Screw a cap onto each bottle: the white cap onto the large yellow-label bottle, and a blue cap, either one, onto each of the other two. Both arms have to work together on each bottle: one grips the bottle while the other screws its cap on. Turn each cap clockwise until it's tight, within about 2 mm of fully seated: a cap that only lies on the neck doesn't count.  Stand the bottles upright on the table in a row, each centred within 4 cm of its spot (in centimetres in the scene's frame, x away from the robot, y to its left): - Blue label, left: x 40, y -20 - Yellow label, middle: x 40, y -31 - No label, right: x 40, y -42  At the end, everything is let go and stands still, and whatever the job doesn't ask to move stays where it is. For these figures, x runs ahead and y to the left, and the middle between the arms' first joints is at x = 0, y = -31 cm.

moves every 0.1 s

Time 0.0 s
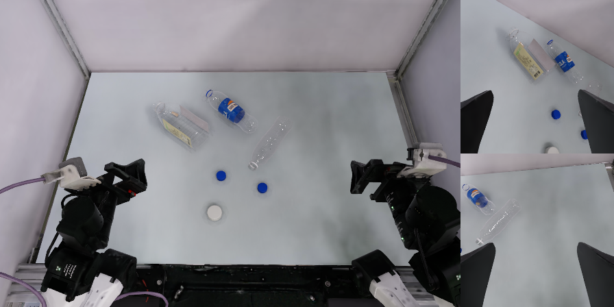C559 R573663342495516599599512503091 L433674350496507600586449507091

R497504508496501501489 L503505504495499498477
R493508517493503501489 L505510509490498495477
R489513526489504502492 L508515513485496493483
R487515531487506502500 L509513513483495491500
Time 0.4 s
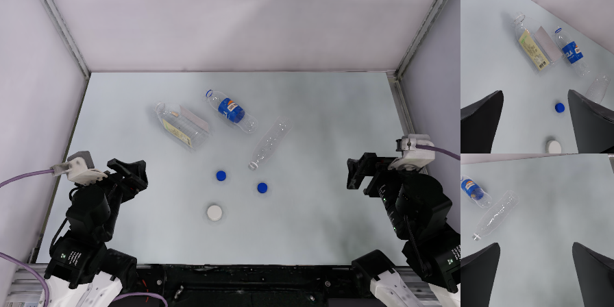C559 R571667346496523597599511502081 L435680353496518598585449513068

R487511532489508504500 L511508512484493490500
R486505532491509505500 L512506512485491489500
R485499533493510507500 L514508513484490488500
R483496536494511507500 L515510513483489488500
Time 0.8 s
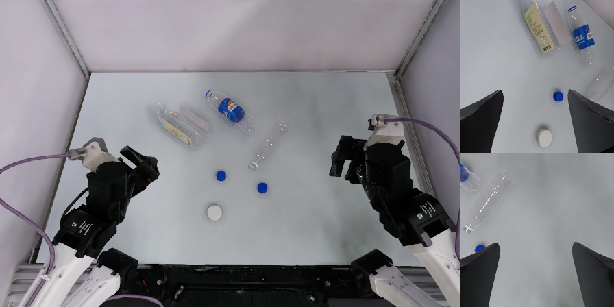C559 R565677356502544590599509494081 L440687358493542591580448530068

R481498537494512507500 L515511513482488488500
R479500538494512507500 L518511512483488488500
R479502538494512506500 L521512511483488489500
R479503537494513506500 L523512511483488489500
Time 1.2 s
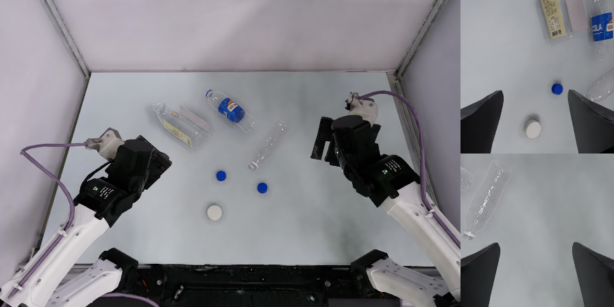C559 R558684367508558581598509484081 L447695362490562578572451549068

R486497527498510505500 L516505507489490491500
R485497525498510505500 L517505507488490491500
R485500525496511504500 L520505505488490491500
R487499523497509503500 L520502506489492492500
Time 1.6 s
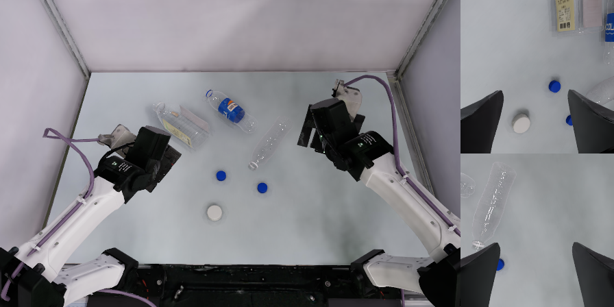C559 R552687375512564576597510476081 L452700366486573567564455563068

R485507524494510502500 L524508505487492492500
R486510522492510502500 L524510503485491491500
R487503520495509502500 L522504503489493492500
R485507522494509502500 L525508503486492492500
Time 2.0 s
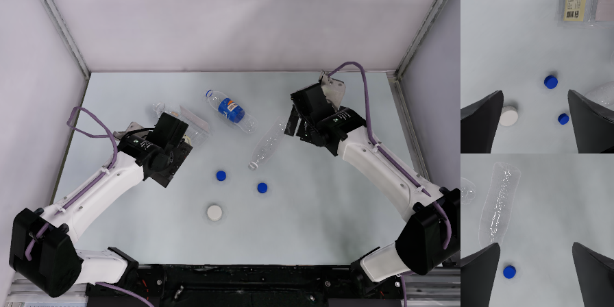C559 R548692382515570569595509470081 L458704368486582555557461572068

R485512520492509501500 L527511501484492492500
R487506518494508501500 L524506502487493493500
R484511520493509501500 L526510502485492493500
R483515518491509501500 L527512499484492493500
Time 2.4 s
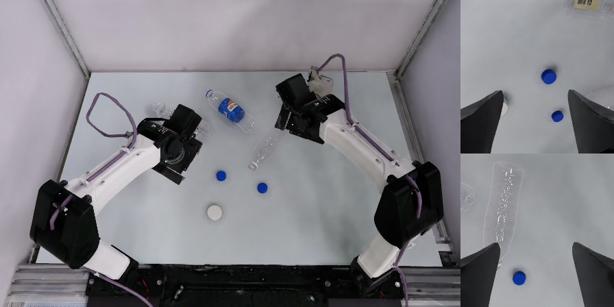C559 R543698388519576562593507463081 L464710370487590542550469581068

R485508515493508502500 L523506499487493494500
R483513517492508502500 L527509499485492493500
R484516514490508502500 L527510497483491493500
R486509512493506501500 L523505498486493494500
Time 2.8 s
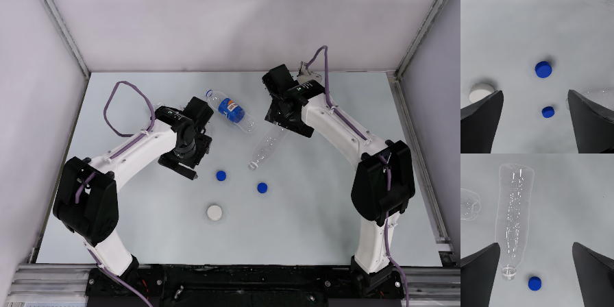C559 R537704397522582553589505455081 L473715373490596527540479589068

R486512511492506501500 L523508497485493495500
R490513506492506500500 L520507493486494495500
R488509508493506501500 L522504495486494495500
R492507505494505501500 L517503494489495496500
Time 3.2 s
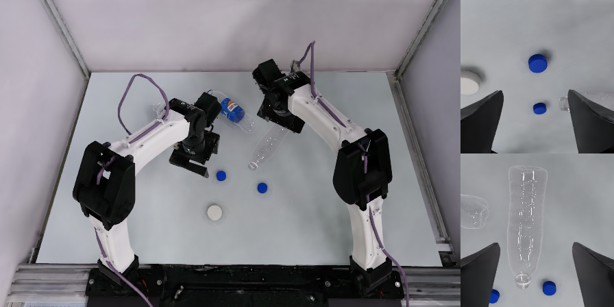C559 R532710402524585547587503451081 L479720375494599515534488593068

R494507501494505500500 L515501492490496497500
R496504500495504500500 L512499491491496498500
R496502502496504500500 L512498493491497498500
R496503501496504500500 L511499493492497498500
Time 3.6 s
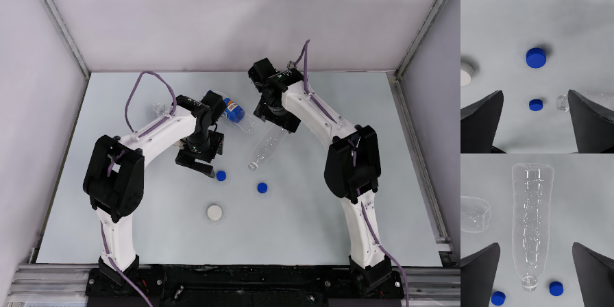C559 R530713403524587542586501449081 L482722375496600508530494595068

R497503501496504500500 L509499492492497499500
R498502501497503500500 L508498492492497499500
R498502500497503499500 L509498494493497499500
R499501499497503499500 L508498493493498499500
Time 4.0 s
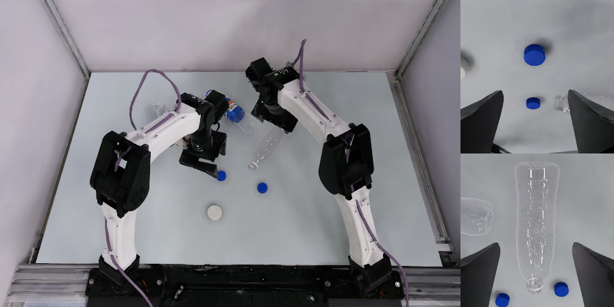C559 R529715404524589540585501447081 L484723376497600503528498596068

R499498499498503499500 L505497492495499499500
R501497497 L503495491496499500500
R502496496 L502493492497500500500
R502495497 L501493492
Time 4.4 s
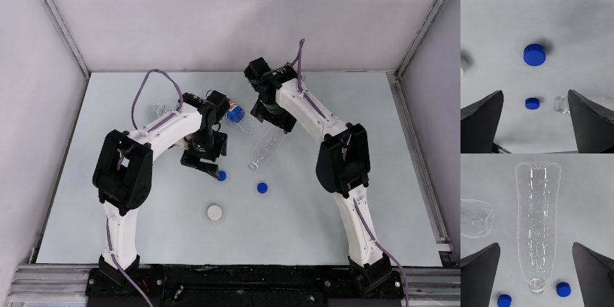C559 R529715405525589538584500446081 L485724376498600501527500596068

R502495497 L501493492
R502496498 L501494493
R501498498 L501495495
L501496497
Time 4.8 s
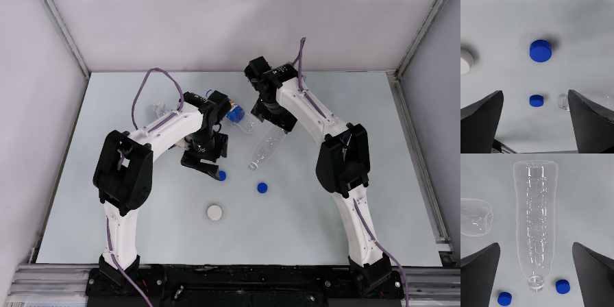C559 R529714404525589537584499445081 L485723374497600499527502596068

L500497499
L500498501
hold
L500498501
L500499501
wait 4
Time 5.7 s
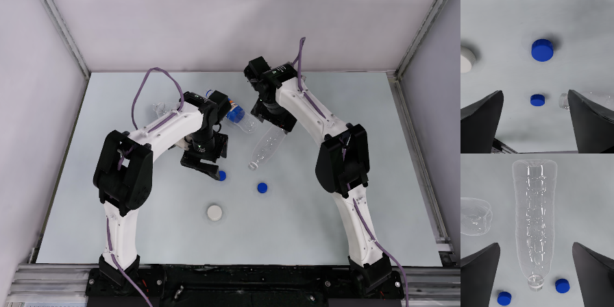C559 R529714404526589537583499445081 L485723373497600498527503596068

hold
hold
L501509501
L502520500
L504530500
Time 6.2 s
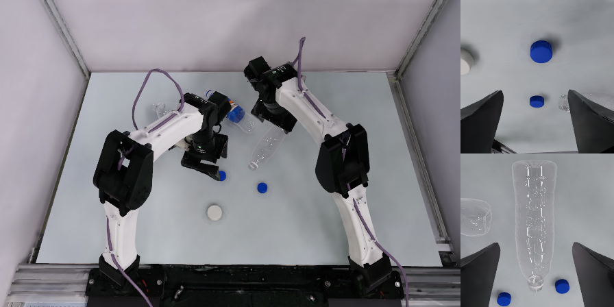C559 R529714404526589537583499445081 L485725374497600499527502596068

L505535501
L506528503
L505529503
L502532500
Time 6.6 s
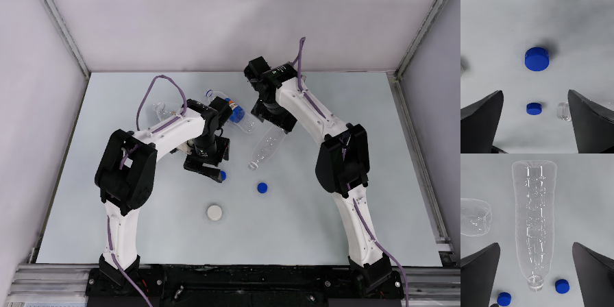C559 R529714404526589537583499445081 L487729375499600501527499596068

L500533498497499502500
L500530497497499502500
L500526498497500502500
L501524498497500502500
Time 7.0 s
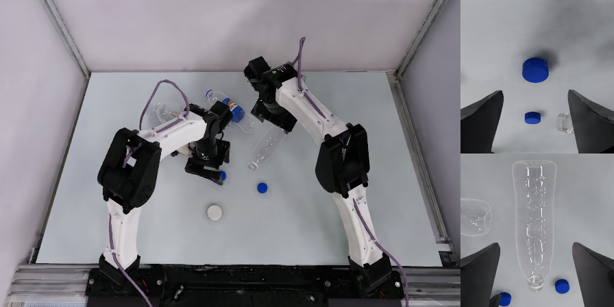C559 R529714404526589537583499445081 L487733375499600501527499596068

L501525498497500502500
L500526497497500502500
L500526497497500502500
L499523496497500502500
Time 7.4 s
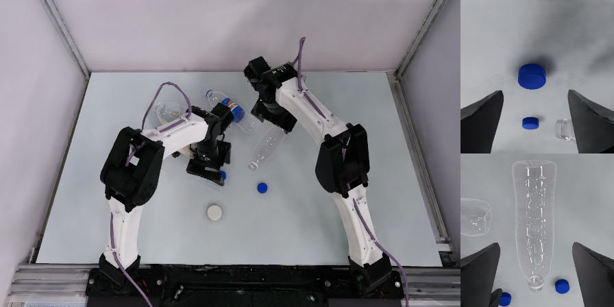C559 R529714404526589537583499445081 L488736376499600501527499596068

L499520496497500502500
L498518495496500502500
L498517494496500502500
L498517494496500502500
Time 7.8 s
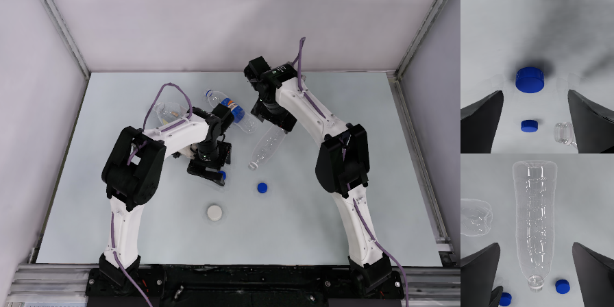C559 R529714404526589538583499445081 L488738376499600501527500596068

L497515494497500502500
L498509496
L500503498
L500503498
L500503498
L499503498
L500503498
L500503498
L499503498
L500503498
L500503498
L499503498
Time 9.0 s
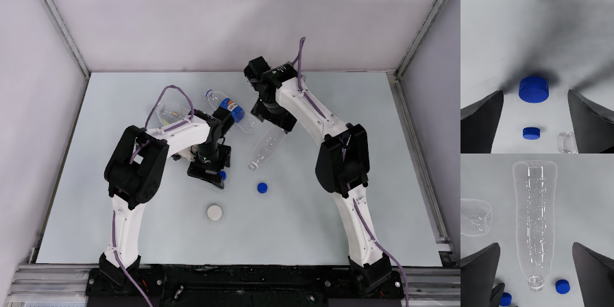C559 R529714404526589538583499445081 L487740375498600499526501596068

L500503498499500501460
L499503498499500501460
L499502497499500501460
L497502495498500502469
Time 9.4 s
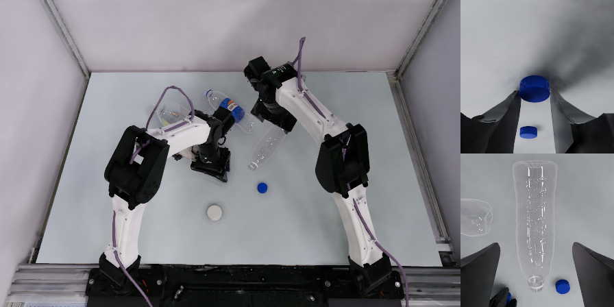C559 R529714404526589538583499445081 L489741376499600501526499597029

L496502495498500502471
L497502495498501502472
L497502495498501502472
L497495495
L497488495
L497476496
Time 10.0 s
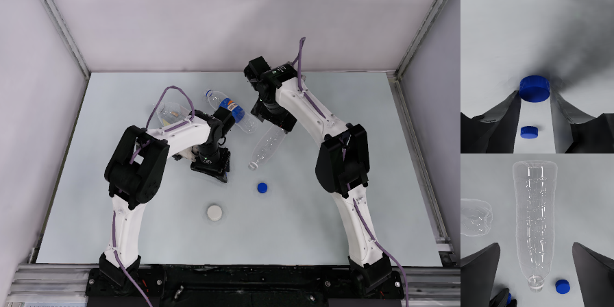C559 R529714404526589538583499445081 L488740375498600499526501596029

L497464497
L500452502503501498490
L505442509510501494490
L508434509516502490490
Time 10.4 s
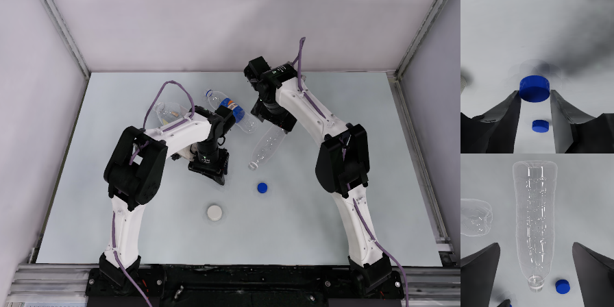C559 R529714404526589538583499445081 L487737372495600494527508596029

L511424510521504487490
L510437510519503488490
L509441508519504488490
L509446508520505488490
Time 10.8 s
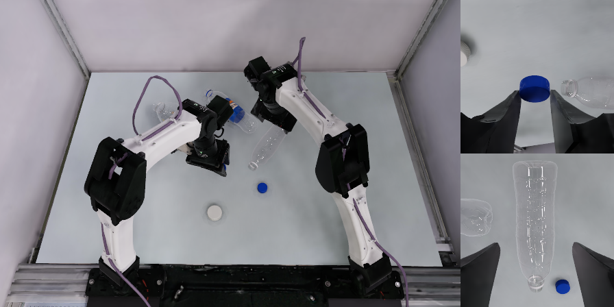C559 R529714404526589538583499445081 L489721371503600506529493595029

L509452509518504489490
L512441511522505486490
L513435512525505485490
L512440511524505486490
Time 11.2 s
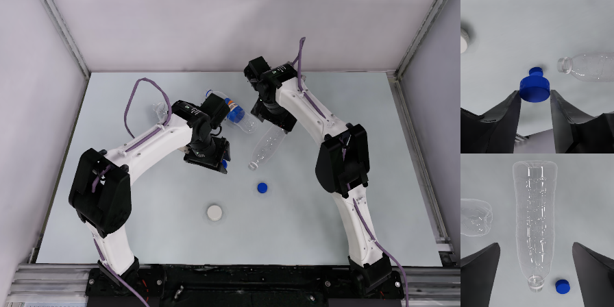C559 R529714404526589538583499445081 L490711369511598517532480593029

L512435510525505485490
L512433510526505484490
L511437510525505485490
L510433508526505485490
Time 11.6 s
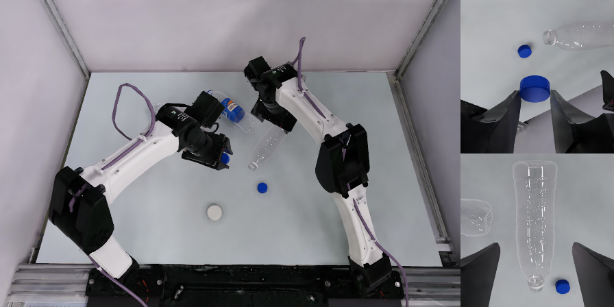C559 R529714404526589538583499445081 L492699367521593530533465587029

L511429507527505484490
L510432507526505485490
L508429505527504484490
L507429505527504484490
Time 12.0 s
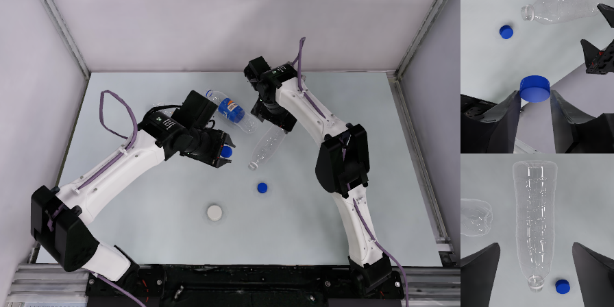C559 R529714404526589538583499445081 L494687365531585541533449580029

L506432505526504485490
L506440507523503487490
L506445508521502488490
L505449507520502488490
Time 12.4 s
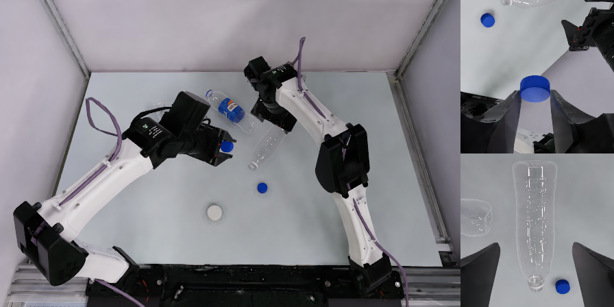C559 R529714404526589538583499445081 L495678364539578549531439573029

L504450507519502489490
L503449506519501488490
L503449507519501489490
L503451506518501489490
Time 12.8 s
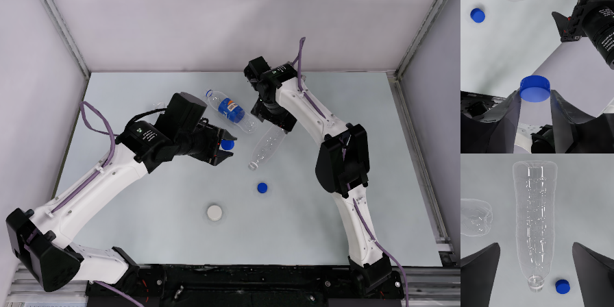C559 R529714404526589538583499445081 L495674363542574552530434569029

L503453507517501490490
L502455507517501490490
L502455506517501490490
L502456506516501490490
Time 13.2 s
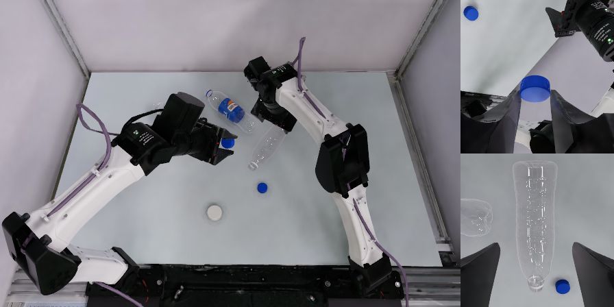C559 R529714404526589538583499445081 L495672363544571555529431566029

L502457507515500491490
L502460508514500491490
L502462508514500492490
L502462508514500492490
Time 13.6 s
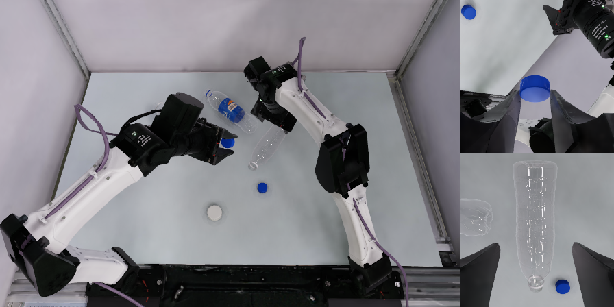C559 R529714404526589538583499445081 L495671362545571555529430565029

L502462508514500492490
L502464508513500492490
L502469507510500493490
L502478507507499495490
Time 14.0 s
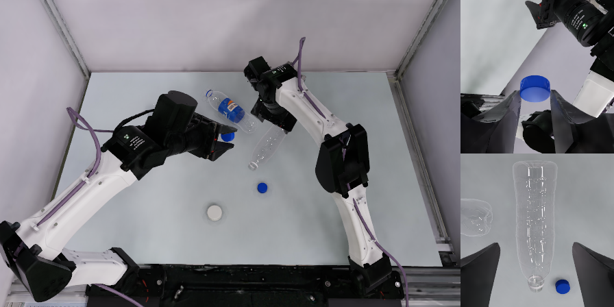C559 R529714404526589538583499445081 L496664363549563561526423558029

L502487506504499497490
L501494504
L500499502
hold
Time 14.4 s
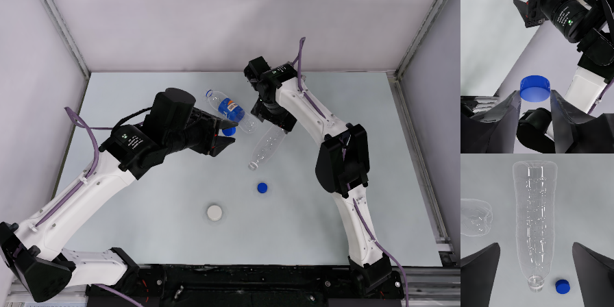C559 R529714404526589538583499445081 L496661364550559563524420556029

L500502501
L499503500
L500503500
L500503500
L500503500
L500503500
L500503500
L500503500
R495512493 L500503500
R490524486 L500503500
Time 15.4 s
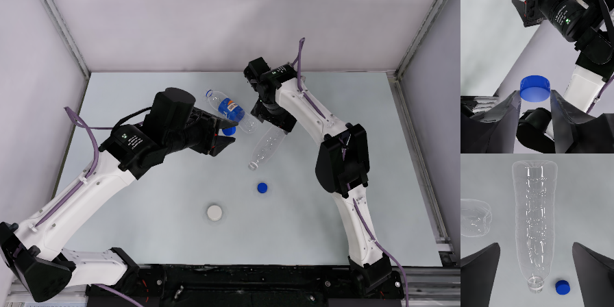C559 R529715404526589537583499445081 L496660364550559563524420556029

R490524485 L500503499
R484517486504501502500 L500502499
R481506493508502505500
R485499498509503505500
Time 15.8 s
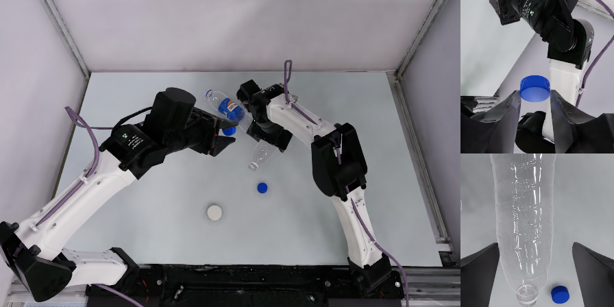C559 R527729396529590531584492447081 L496661365550559563524421556029

R487500497508502504500
R488500499508502504500
R490501497507502503500
R490499498506502503500
